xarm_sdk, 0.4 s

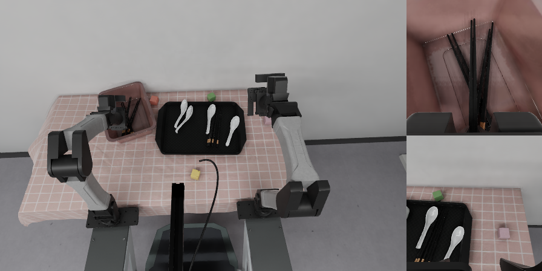R 336 -300 241, 73 1 -68, 1 -100 1, 73. L 402 293 46, 56 -2 -83, -5 -100 0, 10. Camera -171 -49 979, 48 -3 -88, -6 -100 0
right.set_servo_cartesian([336.5, -300.5, 240.5, 179.3, -47.0, 1.3])
right.set_gripper_position(835)
left.set_servo_cartesian([401.6, 292.5, 45.8, -180.0, -34.0, -2.6])
left.set_gripper_position(116)

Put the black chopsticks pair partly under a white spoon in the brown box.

right.set_servo_cartesian([335.4, -343.2, 261.2, 178.9, -47.3, 2.1])
left.set_servo_cartesian([401.7, 292.7, 47.1, -180.5, -34.2, -2.3])
left.set_gripper_position(327)
